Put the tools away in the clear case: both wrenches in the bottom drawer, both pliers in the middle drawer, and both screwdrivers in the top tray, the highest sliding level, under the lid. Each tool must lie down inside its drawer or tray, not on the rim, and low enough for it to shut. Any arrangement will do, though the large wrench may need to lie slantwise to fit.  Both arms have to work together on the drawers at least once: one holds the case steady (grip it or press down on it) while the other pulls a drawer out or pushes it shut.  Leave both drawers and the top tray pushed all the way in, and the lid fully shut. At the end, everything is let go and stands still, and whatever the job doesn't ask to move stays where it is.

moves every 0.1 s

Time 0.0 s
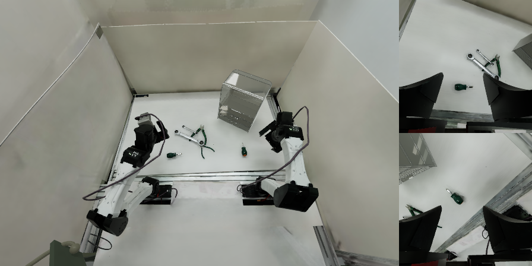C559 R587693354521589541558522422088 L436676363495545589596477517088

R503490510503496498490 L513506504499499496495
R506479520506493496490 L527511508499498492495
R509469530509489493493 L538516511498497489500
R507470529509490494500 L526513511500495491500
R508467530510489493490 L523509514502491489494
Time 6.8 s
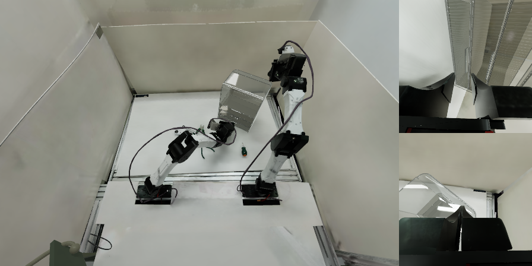C559 R588639432488532594599500513000 L547723403527542587521409537035

R499498499
R499498499
R499498499
R499498499 L500502499
R499498499 L500502498
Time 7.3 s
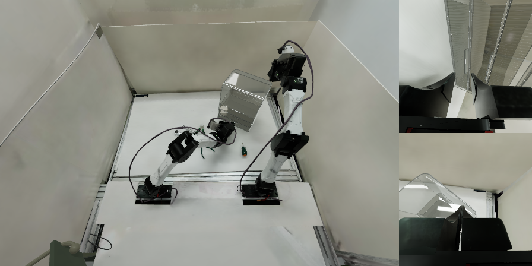C559 R587639432488531594599500513000 L547722403526541587522409536035

L501502498
L501502498
L501502498
L501502497
R501511498500501501500 L505507503501501500500
R502523496 L509513509503502499500
R502531494 L511514513502502499500
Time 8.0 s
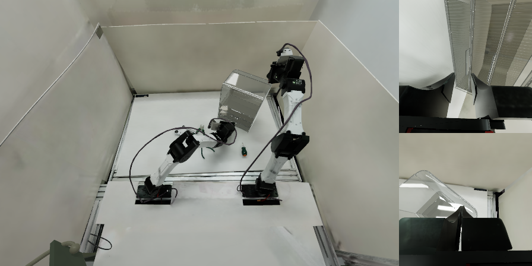C559 R587644431488534593599500513000 L548725404526540588522409535035

R503527493 L511513514
R504514496505502501500 L510503515
R505509497505502501500 L510494517501502498500
R505508498505502501500 L507494512
R505514499502502502500 L503498508
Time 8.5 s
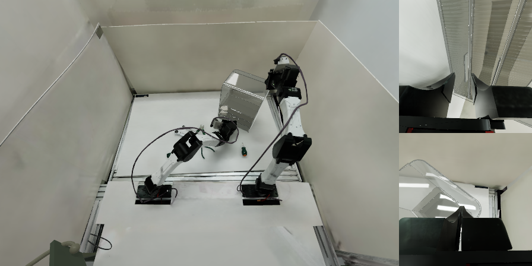C559 R587650430488531594599499513000 L552726409527537589521408532035

R504513499 L501504504498503500489
R504513499499502502500 L502505504497503500489
R503514500498501502500 L502504504497503500482
R502514501497501502500 L502504503498503500489
R502515502496501501500 L502502501498503500478
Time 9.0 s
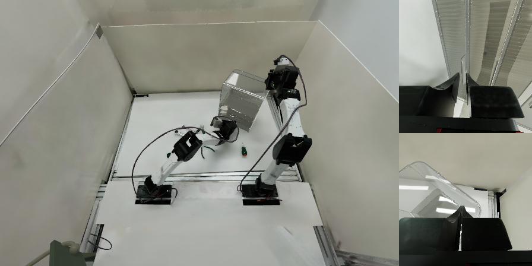C559 R587650431488528595599499513000 L553725411527537589520407532011

R502516504496501501500 L501504500497503501485
R502515503496501501500 L500506499497503502492
R502515503496501501500 L500507499496503502495
R502515503496501501500 L495506492495503502495
R502515503496501501500 L490504485493502503495
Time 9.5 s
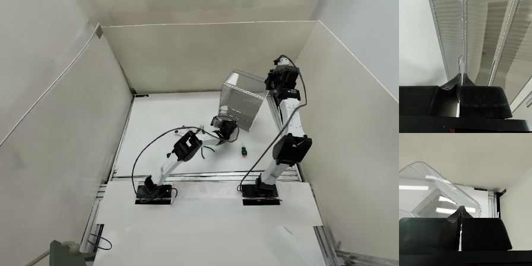C559 R587650431488528595599499513000 L553724411527536589520407532006

R502515503496501501500 L483502474491502504495
R502515503496501501500 L476501463488502506495
R502515503496501501500 L470500455488501506495
R502515503496501501500 L468498452489501506495
R502515502496501501500 L474497461491500504495
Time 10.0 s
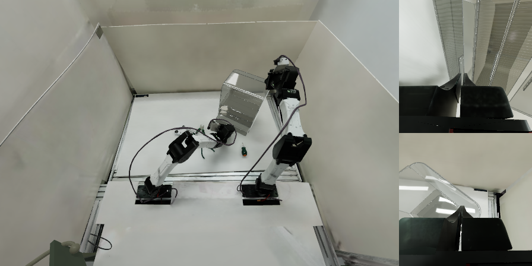C559 R587650431488527595599498513000 L546724400526544586524411538006

R501514501496501501500 L473498461493500503494
R501513498495501501500 L472498460495500502494
R501513497495500501500 L474498464496500501494
R501513497495500501500 L473498465497499501494
R500513497495500501500 L475498465
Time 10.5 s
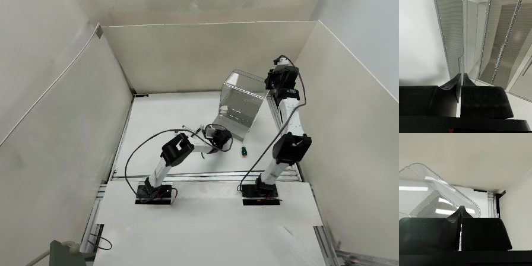C559 R587651432488527596599498513000 L539724389525547584526413541006

R500513497495500501500 L473498463
R500513497495500501500 L473498464
R500513497495500501500 L480497475
R500513497495500501500 L485497484
R500513497495500501500 L490498491498499500514
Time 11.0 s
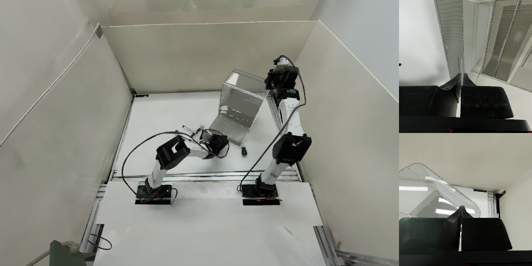C559 R587651432488527596599498513000 L534724381525548584526413542007

R500513497495500501500 L490498492498499500511
R500499494495500501500 L488497486498499500515
R500488491495500501500 L486495482498499500505
R500478490496500501500 L486492480
R500479489 L489489484
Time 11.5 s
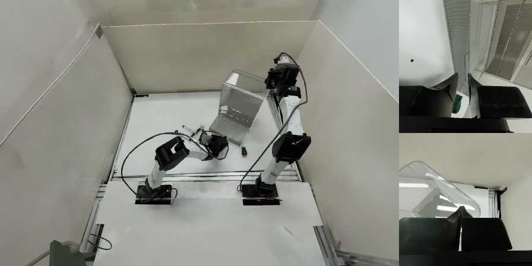C559 R587651431488533594599500513000 L532725378525549584528414542022

R500473490 L489488486
R500468492504500500500 L488491487
R501464494506500499500 L486493486
R501460496508500499500 L487493486
R501457497510500499500 L488492487
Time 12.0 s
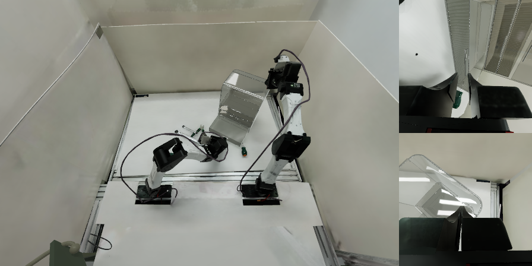C559 R587650428487541590599503513000 L531723375525549584528414542022

R501455498512500499500 L489493488
R501455498512500498500 L489493489
R500454499512500498500 L489494489
R501453499513500498500 L488494489499499499500
R501457500513500498500 L489494490
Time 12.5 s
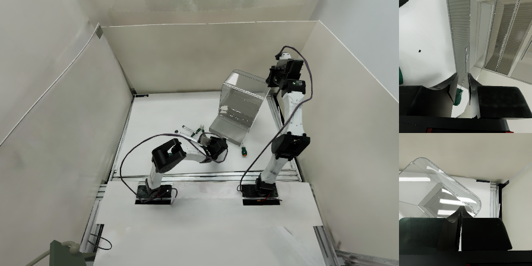C559 R587647427487541590599503513000 L530723373525549584528414542022

R502461500513500498500 L490494492
R501462501513500498500 L491494493
R501460502514500498500 L491495493
R501460502514500498500 L491495493
R502460502514500498500 L491495493
R502460502514500498500 L491495493
R502460502514500498500 L491495493
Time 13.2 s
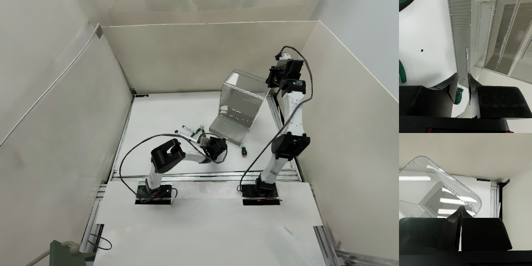C559 R586647427487542590599503513000 L530722372525549584528414542022

R501460502514500498500 L492495495
R501459502514500498500 L496496497
R501462502514500498500 L498500499
R501464502513500498500 L498504500
R501466502512500498500 L498504499
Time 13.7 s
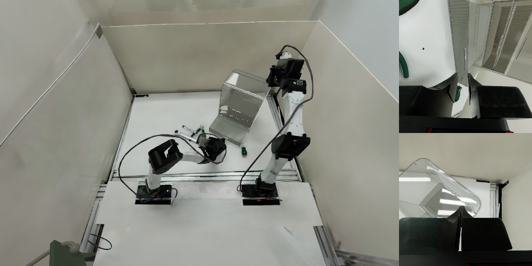C559 R586646427487541590599503513000 L528720371525548584526413542022

R501466502512500498500 L499504500
R501466502512500498500 L498504500
R501467502512500498500 L499504500
R501469502512500498500 L499504499
R501470502511500499500 L499504499
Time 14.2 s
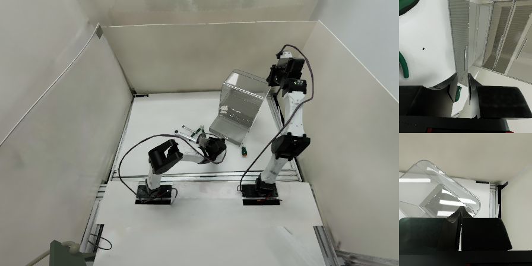C559 R587644427487540591599502513000 L528720371525548584526413543022

R501471502511500499500 L499504500
R501472501510500499500 L498504500
R501472501510500499500 L498504500
R501472501510500499500 L499504500
R501473501510500498500 L499504499
R501473501510500499500 L499504499
R501473501510500499500 L499504500
R501473502510500499500 L499504500
R501474501510500499500 L499504500
R501473501510500499500 L499504500
R501474502510500499500 L499504500
R501474501510500499500 L499503500
R501474501510500499500 L499503499
R501474501510500499500 L499503499
R501474501510500499500 L499503499
R501474501509500499500 L499503500
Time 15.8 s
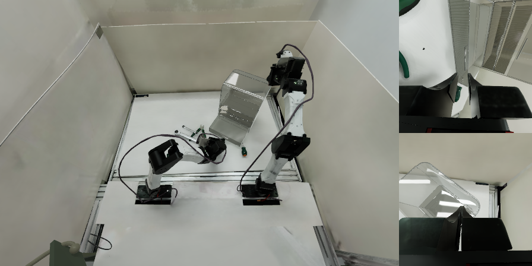C559 R587643428487538592599502513000 L528721371525549584526413543022

R501476500509500499500 L499503500
R501477499508500499500 L499503500
R501478499508500499500 L499503500
R501479499508500499500 L500502499
R500479499508500499500 L500502499
R500479499507500499500
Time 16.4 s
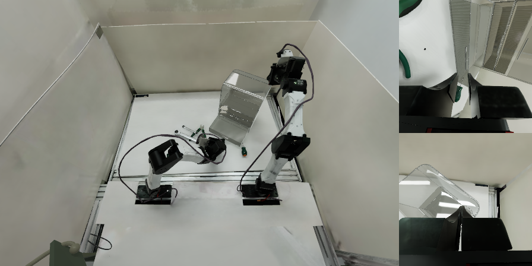C559 R587642428488537592599501513000 L528721371525549584526413543022

R500480498507500499500
R501480498507500499500
R500480498507500499500
R488479489505497498514 L489498495499502501496
R476478480504494497507 L479494489498503502500
R466477471503492497506 L471489484498505502500
R458476463502490496500 L471480483498507501495
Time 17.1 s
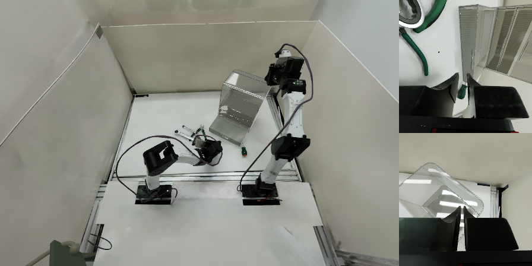C559 R582641425484538591599501516005 L521720367524551583528415544018

R456477460501490495500 L472480483498508501495
R459481461500490495500 L471486484497509503500
R461489463498491495508 L470492483496509505495
R463495465497491495508 L470495482495509505500
R464497465497492494506 L470495481495510506500
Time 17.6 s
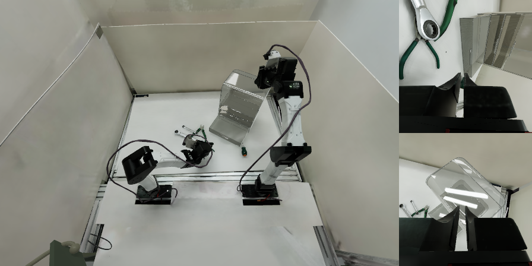C559 R565636413473540587595499530012 L508713362528552581531415543009

R464501467497492494505 L469495480495510506500
R463504468497492494505 L468495480495510506500
R464507471497492494500 L469497479495510506500
R466513475498492494505 L468498478495510507491
R467518479498492494505 L468500478495510507491
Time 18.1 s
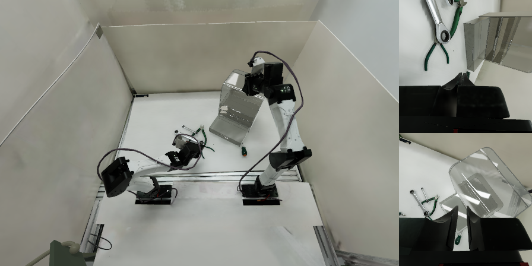C559 R549641403465548580591497542019 L495707355532554578535417543002

R469520482499492495500 L468501478494510508500
R469518488501493496505 L479505483495509507500
R469518492503493496500 L490509488495508507500
R469516494504493497500 L498514492495507506500
R469515496505493497500 L500514494495506505500
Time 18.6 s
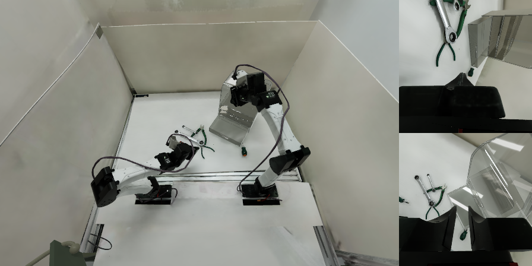C559 R536656397459558570585497552024 L488705351534557575540419543000

R469514497505493498500 L501511496496504504500
R469514497505493498500 L502509497497504503500
R468515497505492498508 L503508497498504503500
R467516497505492498508 L504507498498504502500
R466519498504492498506 L504507498498504502500
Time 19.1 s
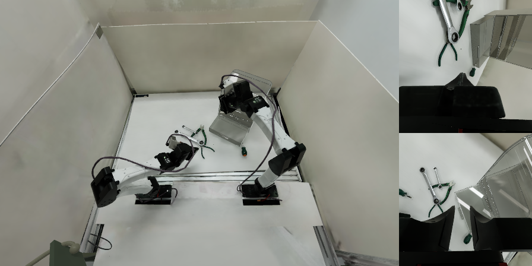C559 R523666393454562564579496561031 L487705351534558574541420544000

R465522499503492498500 L504507498498504502500
R465526501502492498500 L504507498498504502500
R465531502501493497500 L504507498498504502500
R464534502500493497508 L503506498498503502500
R464534501500492497508 L502503499
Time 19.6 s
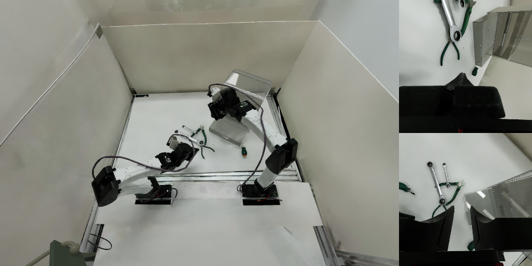C559 R510677391449565556572496569036 L488707350535560572543422544000

R463532501501492498506
R464532500501492498505
R463532499501492498500
R463532499500492498500
R463533499500491498500
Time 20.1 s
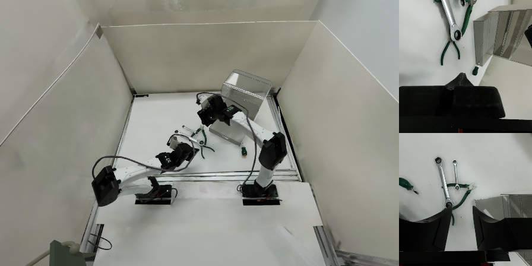C559 R498690389446569548565497576043 L488707350535560572544422544000

R463534498500491498500
R462532498500491498500
R460528497500490499508
R458526498501490500508
R459520499502490501506
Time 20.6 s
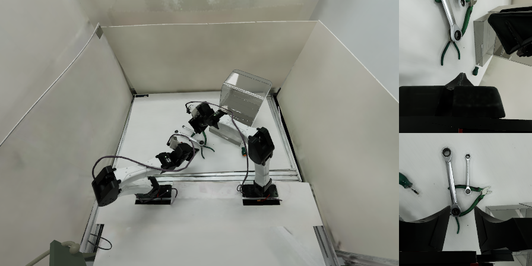C559 R486706386447576538557499582050 L488708350535560572544422544000

R467509501503492502500 L501498501
R471505501503493503500 L501498501
R474502502503494503500 L501498501
R474502502503494503500 L501498501
R475504501503494502500 L501498501
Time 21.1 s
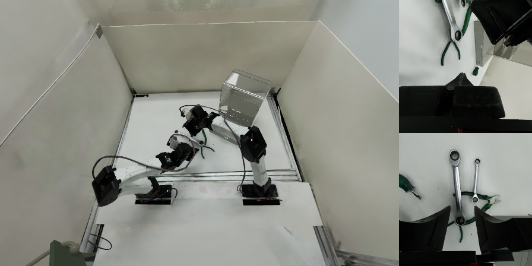C559 R479712385446577534553500585050 L488708350535560572544422545000

R478504500502494502500 L501498500
R481502501502494502500 L501497500
R483499501503495503500 L501497500
R484499501503495503500 L501497500
R484500499502495502500 L501497500
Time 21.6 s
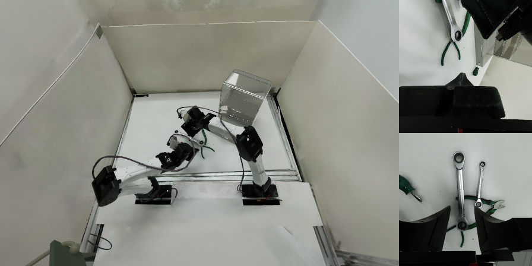C559 R475714384445578532550500586051 L488708350535561572544422545000

R482501500502495502500 L501497500
R484500500502495502500 L501497500
R488499500502496502500 L501497500
R491496499502497502500 L501498500
R492495500503497502500 L501497500
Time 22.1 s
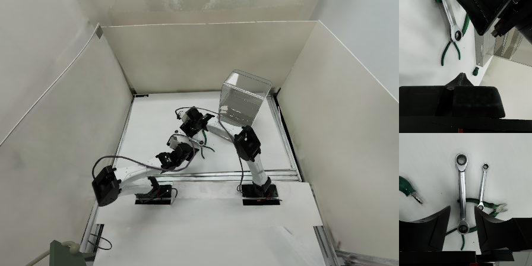C559 R473716384445578530549501587051 L488708350535561572544422545000

R492495500503497502500 L501497500
R492495500503497502500 L501497500
R492495500503497502500 L501498500
R492495500503497502500 L501497500
R492495500502497502500 L501498500
R494495501502498502500 L501498500
R496496502 L501497500
R497497503 L501497500
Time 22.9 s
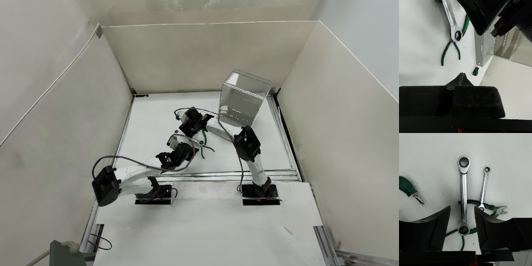C559 R472716384444577530547500588051 L488708350535561572544422545000

R498497502 L501498500
R498497502 L501497500
R498497502 L501497500
R498497502 L501497500
R498498502 L501497500
R498498502 L501497500
R498497502 L501497501
R498498502 L501497500
R498498502 L501497500
R498498502 L501497501
R496509503 L501497501
R493519504 L501497501
R492531505499500501500 L501497501
R493541503 L501497501
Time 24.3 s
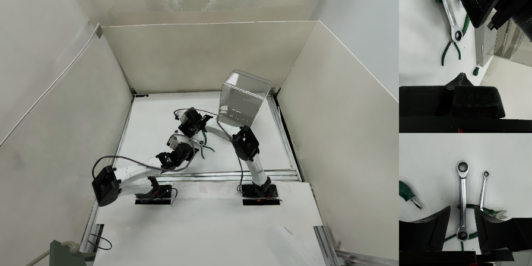C559 R469718386442575531547499589051 L488708350534561572544422545000

R497545500496500498500 L501497501
R501545497496501498500 L501498500
R502539496497501499500
R503535495
R502530495
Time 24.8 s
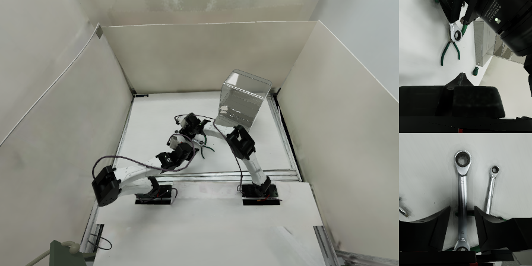C559 R469731386443577530546500589051 L488707350535560572544422544000

R502528496
R504525495
R505524494
R508525492497501498500
R509526491496501497500
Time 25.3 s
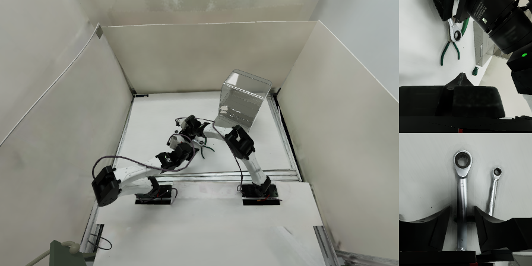C559 R468735387440574532546499589051 L488707350535560572544422544000

R510525490495501497460
R511524490495501496460
R512523489494501495460
R513523490494502495483
R513523490494502495483
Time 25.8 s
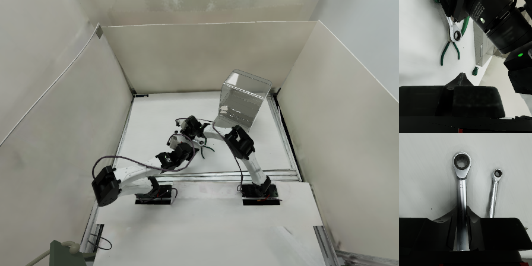C559 R467735387439572532546499589017 L488707350535560572544422544000

R513523490494502495483
R513523490494502495490
R513523489494502495490
R509505494495501495490
R506487498496501494490
R506464498496501494490
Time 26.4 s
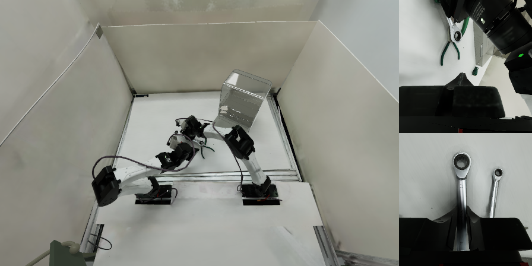C559 R468735386440574531546500589017 L488707350535560572544422544000

R505441499497501496490
R502419501
R498425505503501502490
R497412505505501504490
R499426504506501505490
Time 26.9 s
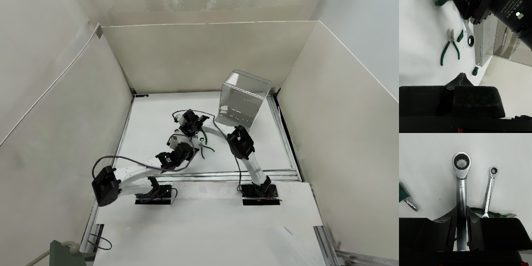C559 R469724385446580526546502589017 L488707350535560572544422544000

R499438505506501505490
R498452505506501506490
R497460506506501505490
R494460509507501507490
R493459510508501507490
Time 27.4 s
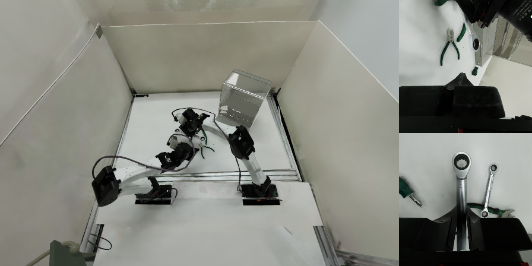C559 R470722384448582524546503589017 L488707350535560572544422544000

R492459510508501507490
R492459510508501507490
R492459510508501507490
R492459510508501508490
R492459510508501508490
R492460510508501507490
R493461510508501507490
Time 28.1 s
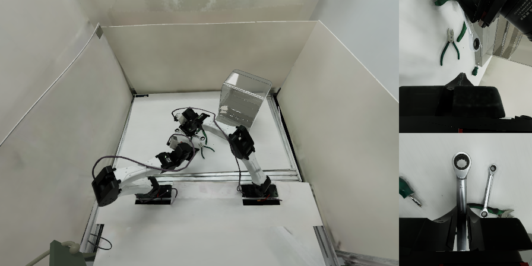C559 R470721384448582524546503589017 L488707350535560572544422544000

R493461510508501507490
R493462508507500507490
R493463508507500507490
R493463508507500507490
R493463508507500507490
R493463508507500507490
R493463508507500507490
R494464508507500507490
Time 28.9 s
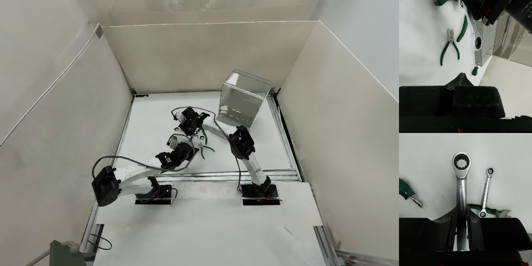C559 R469719385447580526546502589017 L488707350535560572544422544000

R496469506506500506490
R497479504504500504490
R498490504503500502490
R498499504
R499501503
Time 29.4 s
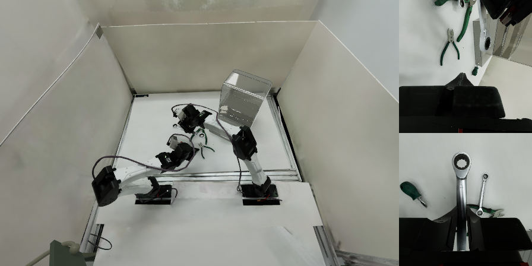C559 R468712386443577529546500589017 L488707350535560572544422544000

R499501503
R499501503
R499501503
R499501503
R499501503
R499501503
R499501502
R499501501
R500502501
R500502500
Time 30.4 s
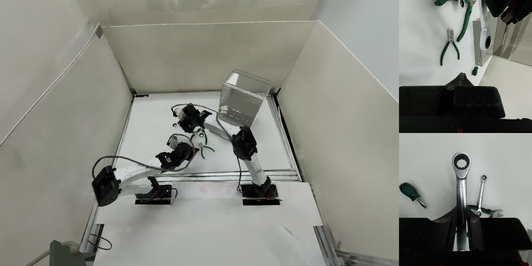C559 R468711386443576530546499589017 L488707350535560572544422544000

R500502500
R515501502502498500490
R530499505505496499490
R543498505507494499490
R537495506506495499490
R536491509508495501490
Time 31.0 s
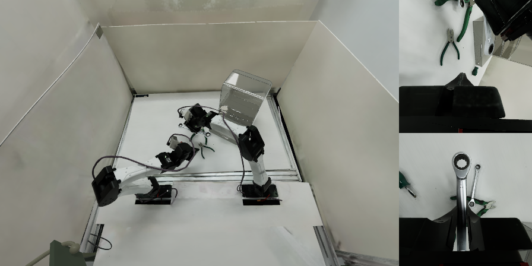C559 R479710388444576533543493590017 L488707350535560572544422544000

R534494508508493501490
R541501503508491500490
R533503502505493500490
R534501505506493500490
R534499505507492500490
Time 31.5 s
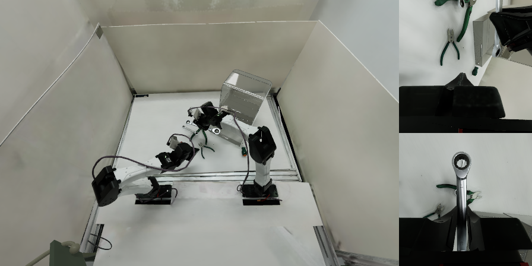C559 R492708391442572538538484591017 L488707350535560572544422544000

R540501502507490500490
R533503501505492500490
R533502503506492500490
R532504502507490500490
R539508501507489499490
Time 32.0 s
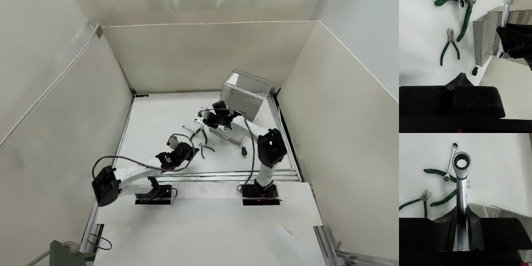C559 R506706393440569540532474591017 L488707350535560572544422544000

R531509499504491499490
R532507502505492499490
R531506501506490500490
R538509499506489500490
R530509498504491500490
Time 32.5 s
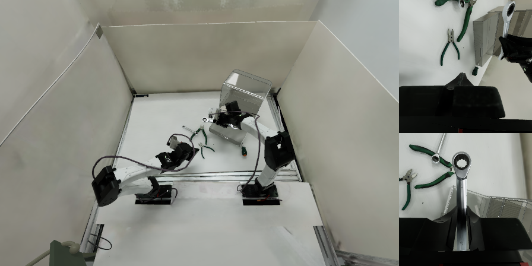C559 R522706396439567543526465590017 L488707350535560572544422544000

R531507500505491500490
R526508498505490500490
R527510496504489500490
R527510496503490500490
R517510495501492501490
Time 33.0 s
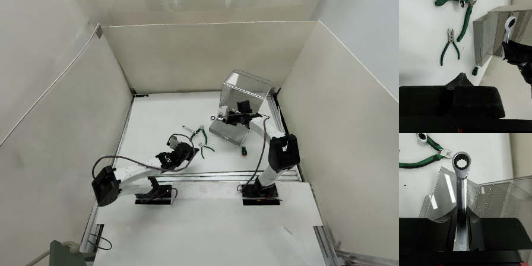C559 R534704400438564546520456587017 L488707350535560572544422544000

R508516492499492501490
R503522489498493502490
R503525489497494502490
R505524491497495502490
R504520494498496502490
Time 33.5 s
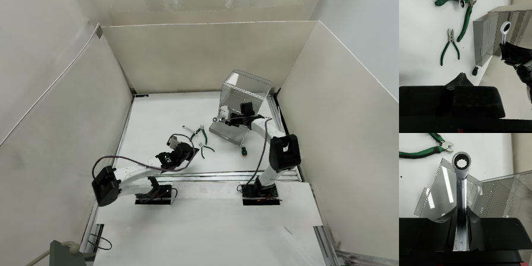C559 R537707399437563545516454587017 L488707350535560572544422544000

R502519495498496503490
R502522494497496503490
R502523493496496503490
R502522492496496502490
R500521492495497502490
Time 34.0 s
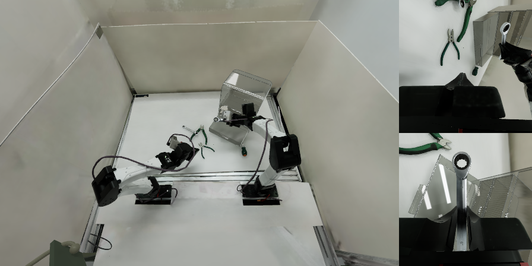C559 R539708400436562547515451586017 L488707350535560572544422544000

R498521491494497502490
R498520491494497502490
R498520491494497502490
R498520491494497502490
R498520490493497503490
R498520490493497503490
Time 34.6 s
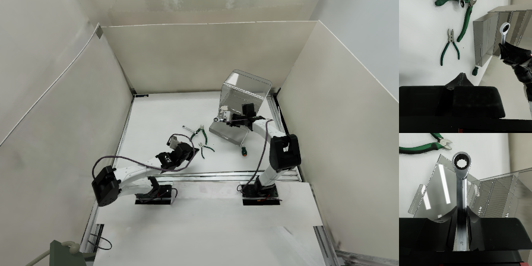C559 R539709400436561546515451586017 L488707350535560572544422544000

R498519491494498502490
R499518493494498502490
R499518493494498501490
R499517493494498501490
R499517493494499501490
R499517493494499501490
R499517493494499501490
R499517493494499501490
R499517493494499501490
R499517493494499501490
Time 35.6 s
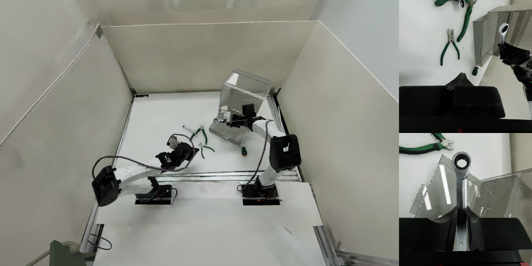C559 R539710399435561545514451586017 L488707350535560572544422544000

R499516494494499501490
R499513495495499501490
R500508497497499501490
R500504498
R500503498
